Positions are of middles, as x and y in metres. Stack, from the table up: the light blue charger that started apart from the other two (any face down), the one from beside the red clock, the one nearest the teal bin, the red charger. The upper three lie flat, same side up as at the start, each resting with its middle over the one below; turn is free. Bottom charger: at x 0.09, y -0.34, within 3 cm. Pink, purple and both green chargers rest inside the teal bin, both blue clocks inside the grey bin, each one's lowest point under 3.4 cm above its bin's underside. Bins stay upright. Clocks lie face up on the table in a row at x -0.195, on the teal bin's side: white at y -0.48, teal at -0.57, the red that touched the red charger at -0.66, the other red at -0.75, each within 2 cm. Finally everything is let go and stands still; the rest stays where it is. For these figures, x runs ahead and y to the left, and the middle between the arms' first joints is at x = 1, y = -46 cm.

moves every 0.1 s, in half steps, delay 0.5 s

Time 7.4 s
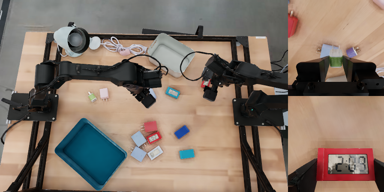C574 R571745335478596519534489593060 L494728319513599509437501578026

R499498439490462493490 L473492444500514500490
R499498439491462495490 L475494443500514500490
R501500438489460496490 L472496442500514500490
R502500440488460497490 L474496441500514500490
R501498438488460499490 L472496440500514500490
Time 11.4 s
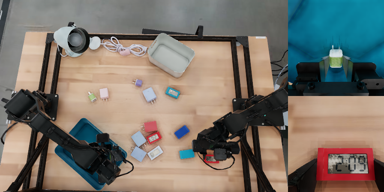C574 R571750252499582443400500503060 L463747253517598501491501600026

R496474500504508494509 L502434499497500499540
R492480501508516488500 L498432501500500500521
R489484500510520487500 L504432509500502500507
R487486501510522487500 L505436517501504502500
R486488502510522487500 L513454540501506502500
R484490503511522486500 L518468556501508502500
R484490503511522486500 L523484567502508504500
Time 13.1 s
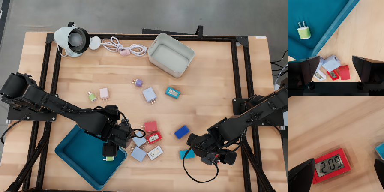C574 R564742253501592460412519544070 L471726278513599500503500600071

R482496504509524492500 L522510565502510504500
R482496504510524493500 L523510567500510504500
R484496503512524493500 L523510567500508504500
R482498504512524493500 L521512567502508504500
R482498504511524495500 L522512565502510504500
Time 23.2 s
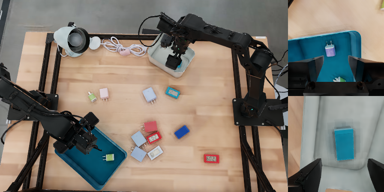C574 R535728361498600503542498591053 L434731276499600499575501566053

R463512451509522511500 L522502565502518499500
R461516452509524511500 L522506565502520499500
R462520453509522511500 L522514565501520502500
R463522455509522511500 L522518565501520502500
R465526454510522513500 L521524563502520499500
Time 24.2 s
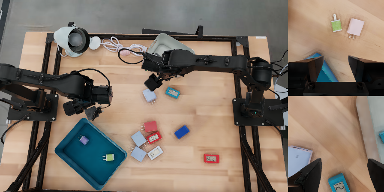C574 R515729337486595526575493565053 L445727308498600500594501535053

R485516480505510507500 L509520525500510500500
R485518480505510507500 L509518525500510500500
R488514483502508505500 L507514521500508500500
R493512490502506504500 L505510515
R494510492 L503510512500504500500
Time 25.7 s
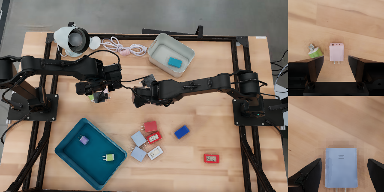C574 R505739324479590539589501546053 L451739326499600501599501515053

hold
R501516497502500499512 L500514500
R502528499502500499512 L500526500
R501530497499498498507 L500528500
R499520498 L502520499
R500516500 L500516500
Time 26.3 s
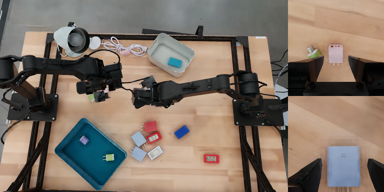C574 R504740323478589539589501546053 L451739326498600501599502513053

R501514502 L499516498
R501512502 L498514501
R500510500 L500512500
R500510500 L500510500
R500510500 L498510501
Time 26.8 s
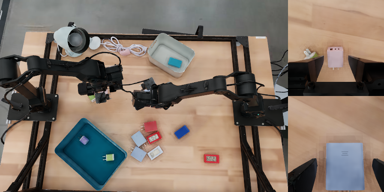C574 R504745323479590539589501547065 L451744326499600501599501513053

R500510500 L497510499
R500508500 L500508500
hold
hold
hold
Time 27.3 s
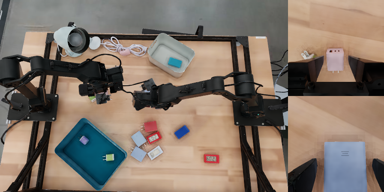C574 R504748323479590539589501546065 L451747326499600501599501513053

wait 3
R500500500500500500460 L499498498500500500460
R500498500501500502460 L500498500500500500460
R500498500501500502460 L500496500500500500460
R502500499500500500460 L500496500500500500465
R500500500499500498460 L498474496500500500465
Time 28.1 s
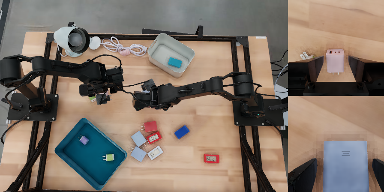C574 R504749323479590539589501546065 L451748326498600501599502513053

R500498500500500500460 L498450490500502500465
L500438476502504499490
R500496500 L498440461500506500490
R498484501500496500490 L500448450499506498490
R496472500499494498490 L497454443499506498490
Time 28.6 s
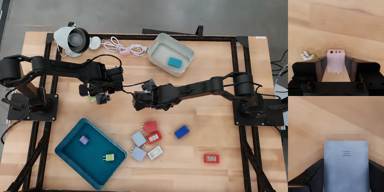C574 R504749323479589539588501547045 L452747326499600501599501513036

R485472500499484498490 L497462438499506498490
R477480502498478496490 L497466434500506500490
R471486504497472497490 L498470431500506500490
R469490503497472497490 L498474431500506500490
R467492504497472497490 L495478430499506498490
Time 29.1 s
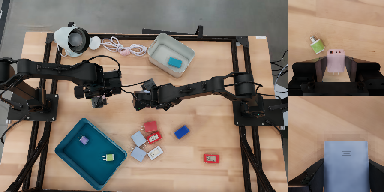C574 R504747323478589539588501548045 L451734318498600501600502508036

R467494504498472496490 L497482429499506498490
R466494502499472498490 L496486427498506501490
R469496503499472498490 L496488427498506501490
R469496503500472500490 L496492427500506500490
R467496504500472500490 L496494427499506498490
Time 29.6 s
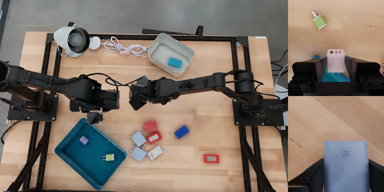C574 R498743324473591532576500565045 L450727301499600501600501503036

R467498504500472500490 L496498425500506500490
R467498504500472500490 L496500427500506500490
R469500503500472500490 L498506426500506500490
R466498502501472502490 L496508427498506501490
R466500502501472502490 L497514429497506499490
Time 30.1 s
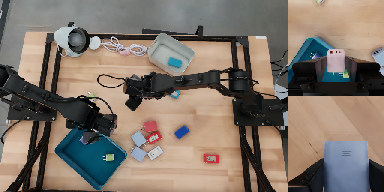C574 R490742324467592523559500581045 L450724283499600500600501497036

R468502501501472502490 L497520429499506498490
R467502504501472502490 L497528434500506500490
R467502504502472504490 L498532435500506500490
R469506503502472504490 L497542444500506500490
R472506501502474504490 L499544452500506500490
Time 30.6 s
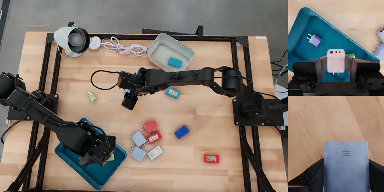C574 R482742325462591514537501593045 L449725266499600501600501492036

R480504500502484504490 L501532471
R487506501501488502490 L501528482500502500490
R489510500501488502490 L501530487499502498490
R489510500501490502490 L500532489
R491508500501492502490 L499526492500502500490
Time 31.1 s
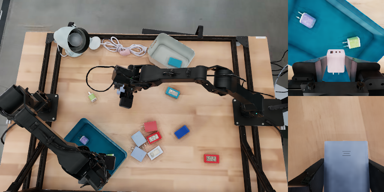C574 R474743326457590505514501599045 L448734250499600501599501486036

R494504501501494502490 L499518494
R497508499 L498514496
R498508501 L499514498
R500510500 L500512500
R500508500 L501510502
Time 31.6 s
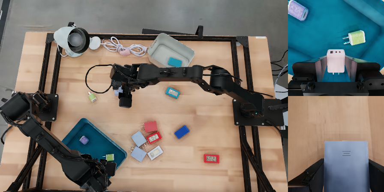C574 R471745326455589501503501600045 L448742246499600500599501484036

R499506498 L500510500
R500508500 L500510500
R502508499 L500510500
R500504500 L500506500
hold
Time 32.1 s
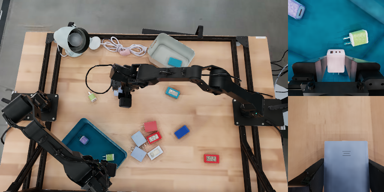C574 R471747327455589500502500600045 L448745245499600500599501483036

hold
hold
hold
R500500500500500500516 L500476504500498500520
R500498500500500500516 L499456507500496500520
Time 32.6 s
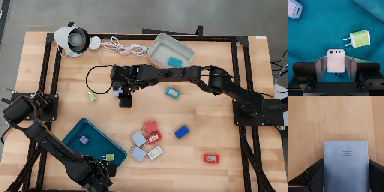C574 R471748327455589500502500600045 L448747245499600501599501483036

R500482500500500500514 L498442521500490500518
R502466499 L496442535500484500500
R502452499 L496446545500480500500
R503446497500502500500 L494450551500480500500
R510462478499512498500 L492456556500482500500
R517478460498520496500 L493460558500482500500
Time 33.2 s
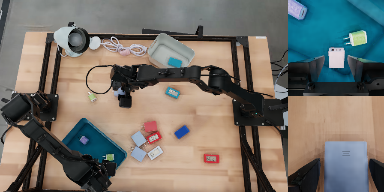C574 R471748327455589500502500600058 L448742246499600501599501485052

R520494450498526496500 L492464562500482500500
R520498452498526496500 L491468563500480500500
R522500451498526496500 L490472568500480500500
R522502451499526498500 L490476568501482502500
R521504449499524498500 L490480568500482500500
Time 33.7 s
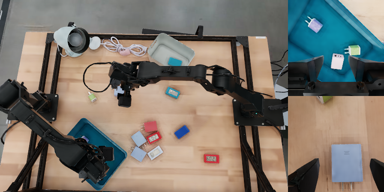C574 R472737322456590503508501600059 L446728259499600500600501502054

R521504449499524498500 L491484569500482500500
R520502450497526499500 L490492572500482500500
R521504449498526501500 L490496572501482502500
R521504449500524500500 L489500570500480500500
R522504451500524500500 L492504571500480500500
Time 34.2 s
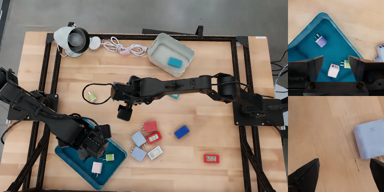C574 R477737310460591512529501596059 L444721275499600500598501519054

R520502452500526500500 L491514569500482500500
R520506450500526500500 L491520569500482500500
R520504450501524502500 L490528566500482500500
R521504449501524502500 L491532563501482502500
R521504447501524502500 L493538560500482500500
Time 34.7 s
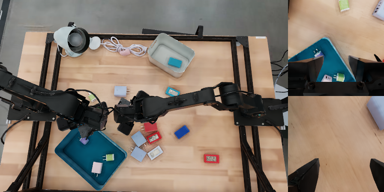C574 R482738298463591519547501588059 L442720291499600500594501534054

R518504453501524502500 L495540553500484500500
R511502471501516502500 L497528532500490500500
R510502478501512502500 L496526521500492500500
R508502479500512500500 L496526521500490500500
R509502476500512500500 L496526521500490500500
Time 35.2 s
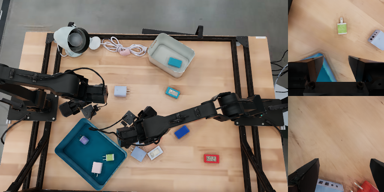C574 R487739286468591527565500576059 L440726307499600500587501549054

R507500482501510502500 L496522517500494500500
R506500489 L499516512498496501500
R505500491501504502500 L498512510498496501500
R503500492500504500500 L499510507
R503500492500504500500 L498512505501498502500
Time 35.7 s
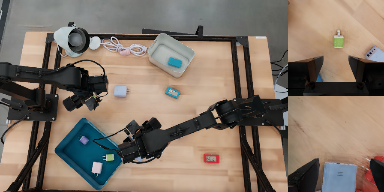C574 R490740277471590533575500566059 L439734315499600500581501558054

R501498493498504501500 L499510507501496502500
R504500494 L500510504
R504502494500504500500 L498510505
R504502494 L498508505500498500500
L499504503
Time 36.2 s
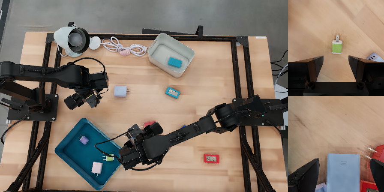C574 R491740275472590534577500563059 L439737317499600500580501560054

hold
hold
hold
hold
R500512500 L500516500
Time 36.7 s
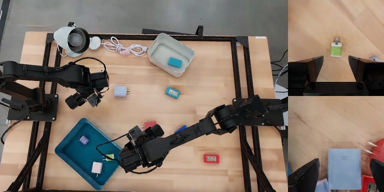C574 R491740273472590535579501561059 L439739319499600499579501562054

R500522500 L501530502
R500524500 L501530502
R500518500 L500520500
R500514500 L500518500
R500512500 L500516500
R500510500 L500514500
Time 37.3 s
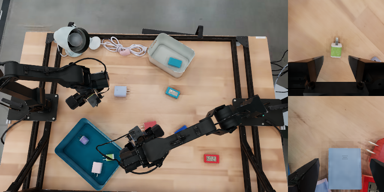C574 R492741273472590535579501561059 L439741319498600499579502562054

R502510499 L500510500
R502510499 L500510500
R500510500 L500510500
R499508498 L500510500
R500506500 L502508499
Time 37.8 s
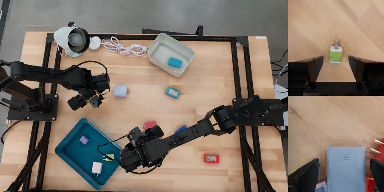C574 R491745273472590535579501561059 L439746319499600499578502562054

R500504500 L500504500
R502502499
hold
hold
hold
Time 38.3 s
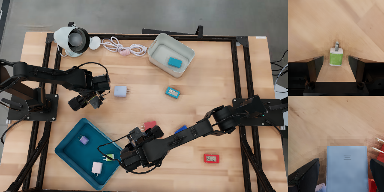C574 R491747273472590535579501561059 L439749319498600499578502562054

R500498500501500502460 L500498500500500500460
R500498500500500500460 L502498499500500500460
R499498498500500500460 L502498499500500500460
R499496498500500500460 L502496499500498500474
R499482503500498500460 L499474498500498500474
R498468505500494500460 L500452496500498500474
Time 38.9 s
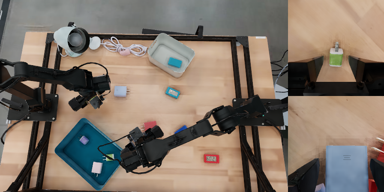C574 R492747273472589535579500561053 L439749319498600499578502562049

R493464518500488500490 L497440484499496498490
R488468532499482498490 L492440473
R484476542498478496490 L492446462500494500490
R483480545499478498490 L490450456500494500490
R483486545499478498490 L488458448500494500490
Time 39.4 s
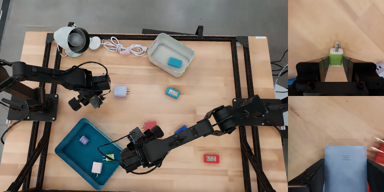C574 R492745273472589535579501562045 L439746319499600500578501562026

R483486545499478498490 L486462443500494500490
R481488546501478497490 L487468440500494500490
R482490547501478497490 L484472439497494499490
R481492546500480500490 L485478437497494499490
R481492546500480500490 L484482435
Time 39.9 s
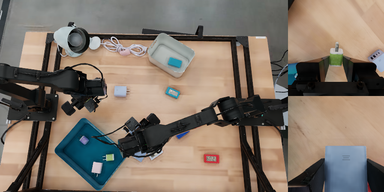C574 R488738282468590529568501573045 L437732310499600499576502565026

R481494546502478499490 L484484433500494500490
R481492546500478500490 L482488434500494500490
R481492546500478500490 L484494433498494501490
R481494546500478500490 L484496435498494501490
R479496546501478502490 L484502433498494501490
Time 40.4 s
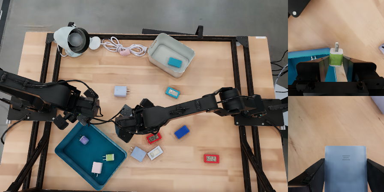C574 R483736293465591522553501585045 L433726295499600499572501569026

R481498546501478502490 L484504433500494500490
R481496546501478502490 L484512435500494500490
R482498547503478501490 L484518435
R479500546503478501490 L487532445500494500490
R479500546502478504490 L489542450500494500490
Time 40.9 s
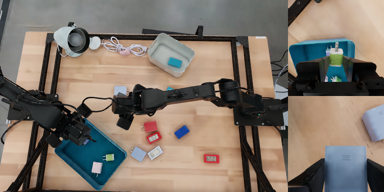C574 R479734305461591514537501593045 L429724279499600499569502572026

R481502546502478504490 L494556472
R483504540501480502490 L497558488
R488504527501488502490 L500540500
R489506520501490502490 L500532500
R492514517501490502490 L502532499
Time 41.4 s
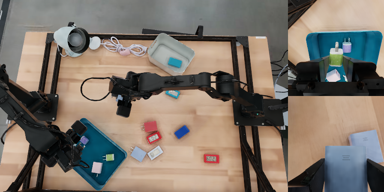C574 R474734317458590507519501598045 L426729264499600499566501575026

R492512517501488502490 L500532500
R495508513500492500490 L500520500
R496506506 L500518500
R498506501 L500516500
R500508500 L498516501
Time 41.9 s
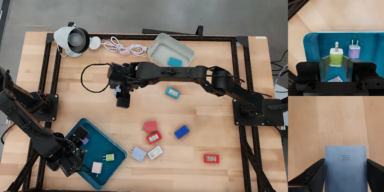C574 R471736325455589502506501600045 L425740261499600499564501576026

R500508500 L499512503
R500506500 L501512502
R500506500 L500510500
R500506500 L500512500
R500506500 L500510500
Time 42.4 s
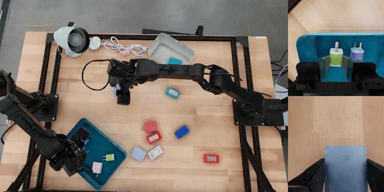C574 R470738327455589500501501600045 L425745261499600499565501576026

L500506500
hold
hold
hold
R500500500500500500529 L503478501500498500514
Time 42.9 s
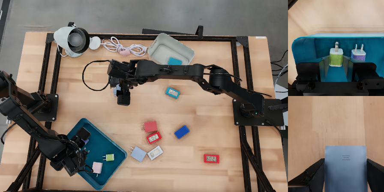C574 R470739327455589500501501600045 L425747261499600499564501576026

R500500500500500500529 L505456502500498500513
R508484499500502500526 L521444502500498500511
R517468499501504502508 L535444504500496500500
R539470498502508504500 L550448504
R556484499501510502500 L555454506
R565498498501512502500 L560464507500498500500
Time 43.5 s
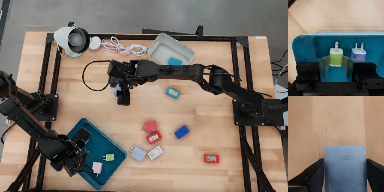C574 R470739327455589500501501600056 L426745261499600499564501577031

R565498500502512504500 L564470507
R565502500502512504500 L565474509500496500500
R565502498502512504500 L566476506
R565504498501512502500 L567482508500496500500
R565506500502512504500 L569486507
